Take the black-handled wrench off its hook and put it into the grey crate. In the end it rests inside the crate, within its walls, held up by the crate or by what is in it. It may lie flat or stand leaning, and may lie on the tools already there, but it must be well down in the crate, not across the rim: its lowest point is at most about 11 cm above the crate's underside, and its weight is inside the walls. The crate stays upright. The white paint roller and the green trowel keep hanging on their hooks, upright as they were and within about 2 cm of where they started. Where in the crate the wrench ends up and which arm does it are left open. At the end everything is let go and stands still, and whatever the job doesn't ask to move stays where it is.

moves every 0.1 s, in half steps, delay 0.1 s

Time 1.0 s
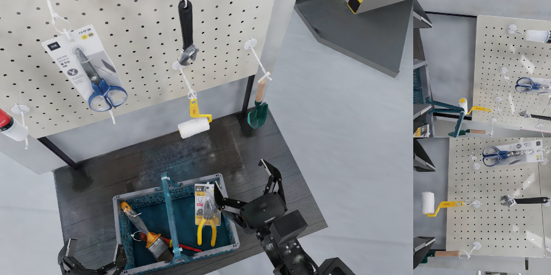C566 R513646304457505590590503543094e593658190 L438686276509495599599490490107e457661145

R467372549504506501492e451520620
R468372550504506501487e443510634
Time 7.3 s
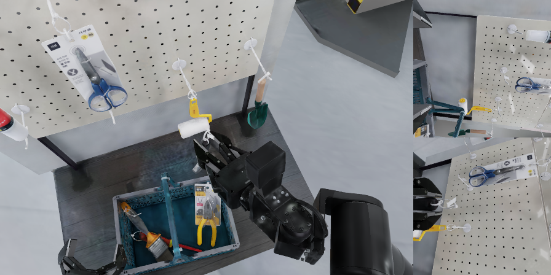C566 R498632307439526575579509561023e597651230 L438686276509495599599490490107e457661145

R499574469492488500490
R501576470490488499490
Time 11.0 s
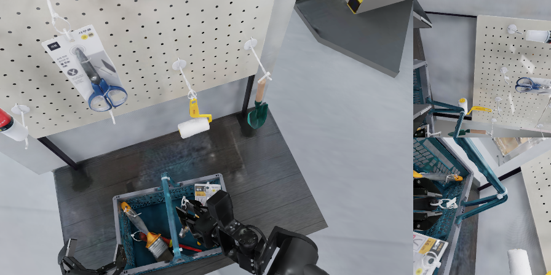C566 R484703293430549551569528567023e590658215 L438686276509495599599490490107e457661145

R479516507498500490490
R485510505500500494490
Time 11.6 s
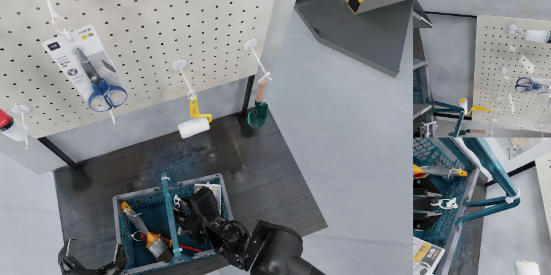C566 R480707294435556551571522567023e584659219 L438686276509495599599490490107e457661145

R487508504500500494490
R490508502
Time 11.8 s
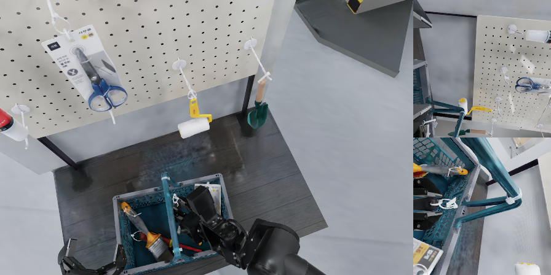C566 R479708295436558551572521567023e583659220 L438686276509495599599490490107e457661145

R493502502
hold
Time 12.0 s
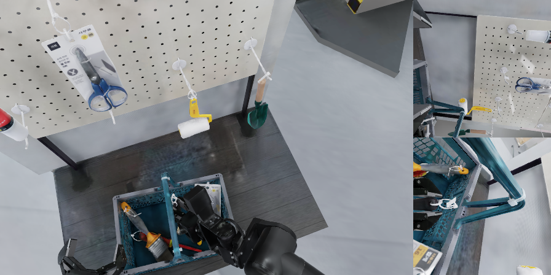C566 R478709295437559551572520567023e582659220 L438686276509495599599490490107e457661145

R496498499
R496496499
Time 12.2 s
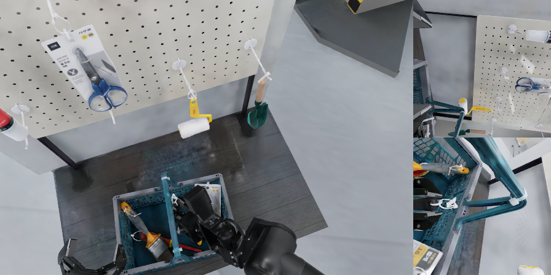C566 R478709295437559551572520567023e582659220 L438686276509495599599490490107e457661145

R496498499
hold
hold
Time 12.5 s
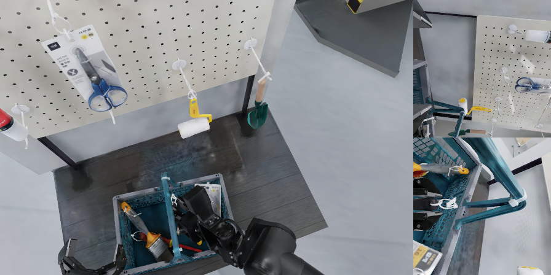C566 R478709295437559550572520567023e582659220 L438686276509495599599490490107e457661145

hold
hold
R500498500499500499521
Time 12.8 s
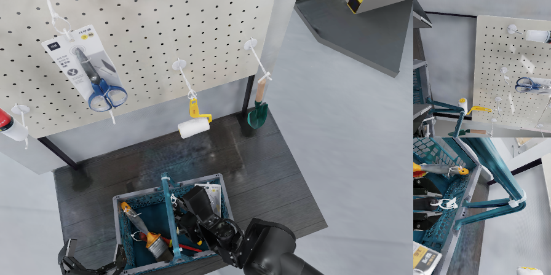C566 R478709295437559550572520567023e582659220 L438686276509495599599490490107e457661145

R500500500499500499521
R499498501500500500518
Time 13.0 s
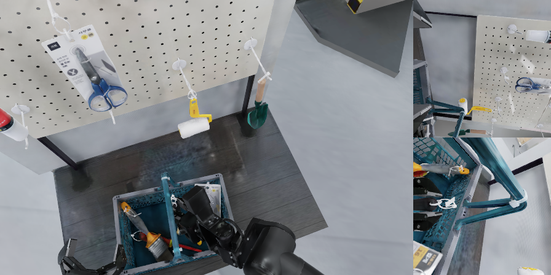C566 R478709295437559550572520567031e582659221 L438686276509495599599490490107e457661145

R500502500500500500505
hold
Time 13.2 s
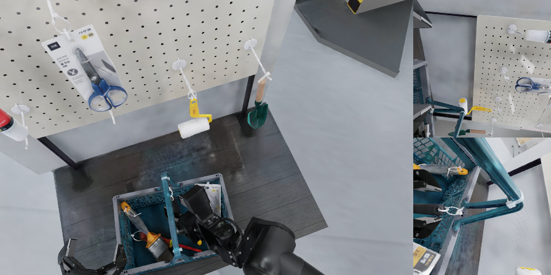C566 R478709295437559551572520567042e581659221 L438686276509495599599490490107e457661145

R501504499
hold
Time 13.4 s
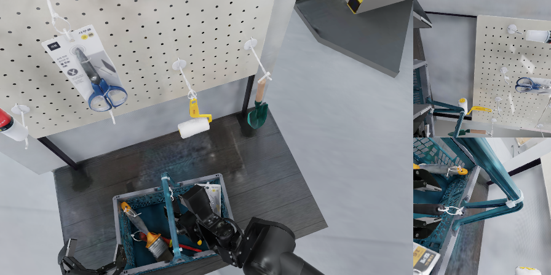C566 R478709296437559550572520567042e582659221 L438686276509495599599490490107e457661145

R510484493
R520468485500500503500
R528456485503502517500
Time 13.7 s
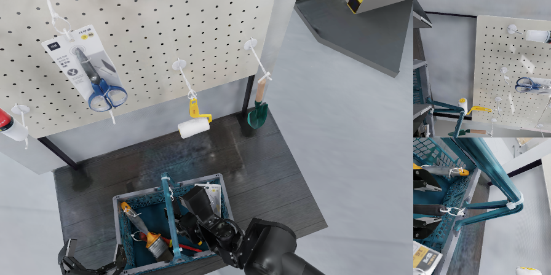C566 R479707294437559550572520567042e583659220 L438686276509495599599490490107e457661145

R534458485503502528500
R544446486506500528500
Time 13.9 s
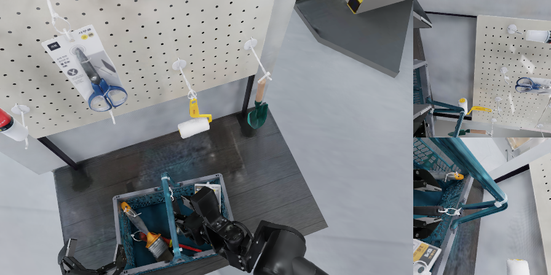C566 R481702293432553551570525567042e588659217 L438686276509495599599490490107e457661145

R549430492510500524500
R550410501514500511500
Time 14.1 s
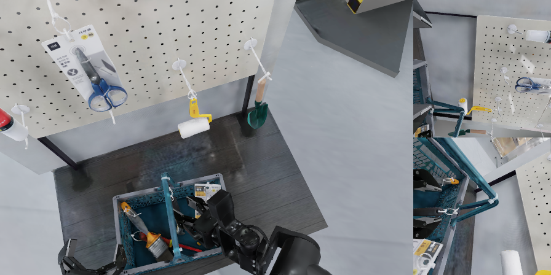C566 R485696292427544552567530568042e594657214 L438686276509495599599490490107e457661145

R547402503516500501500
R543390508518500498500
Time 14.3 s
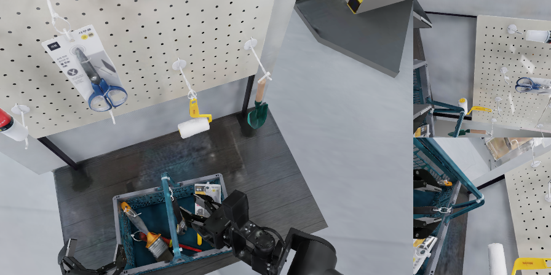C566 R490687292426540554566529569042e600655212 L438686276509495599599490490107e457661145

R543396508517500497500
R534418505514500497500
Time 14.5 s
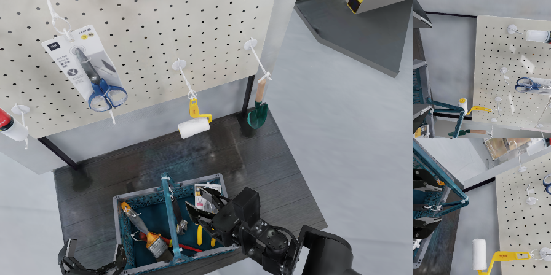C566 R494676293426537557567524571042e605652213 L438686276509495599599490490107e457661145

R526436505510500498500
R513470501
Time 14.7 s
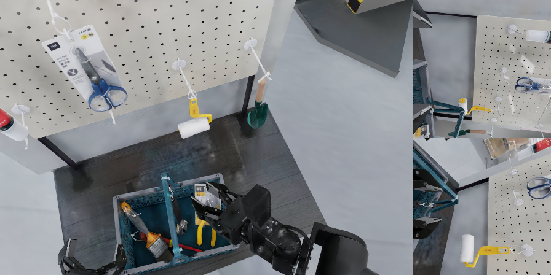C566 R497669293427535558567520572042e608649214 L438686276509495599599490490107e457661145

R506488503
hold
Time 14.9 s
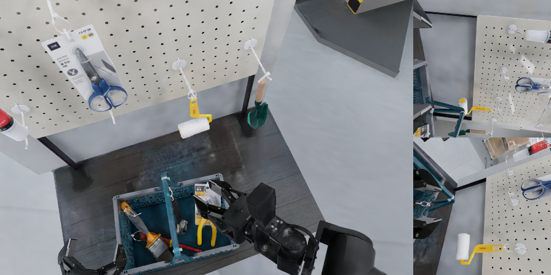C566 R498666294427535559567520572042e610649214 L438686276509495599599490490107e457661145

hold
hold
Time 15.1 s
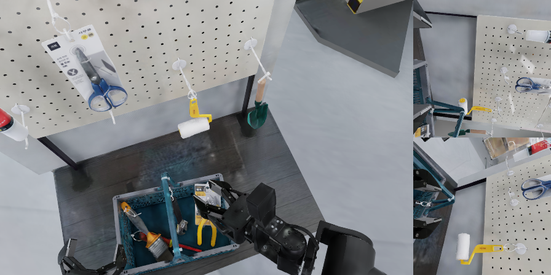C566 R498666294427535559567520572042e610649214 L438686276509495599599490490107e457661145

hold
hold
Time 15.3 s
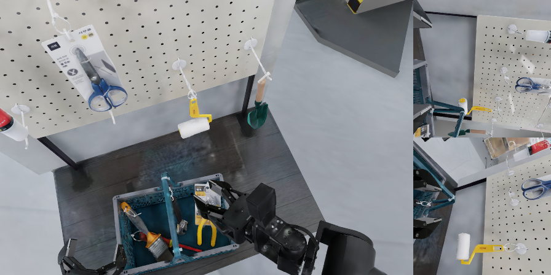C566 R498666294427535559567519572042e610648214 L438686276509495599599490490107e457661145

hold
hold
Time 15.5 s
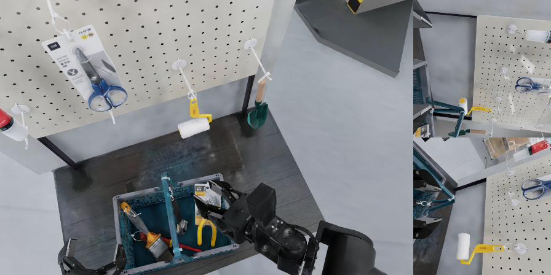C566 R498666294427535559567519572042e610648214 L438686276509495599599490490107e457661145

hold
hold
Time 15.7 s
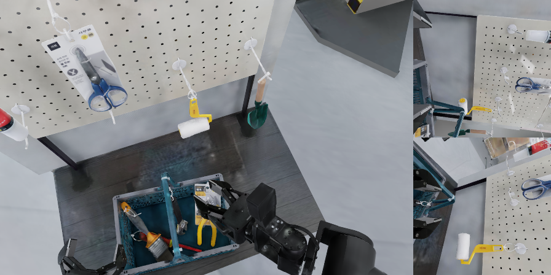C566 R498666294427535559567519572042e610648214 L438686276509495599599490490107e457661145

hold
hold
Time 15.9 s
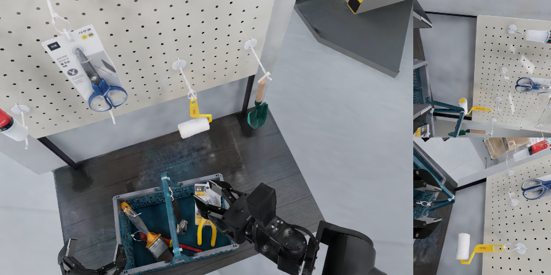C566 R498666294427535559567519572042e610648214 L438686276509495599599490490107e457661145

hold
hold
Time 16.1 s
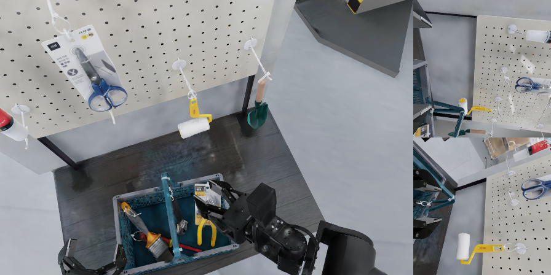C566 R498666294427535559567519572042e610648214 L438686276509495599599490490107e457661145

done
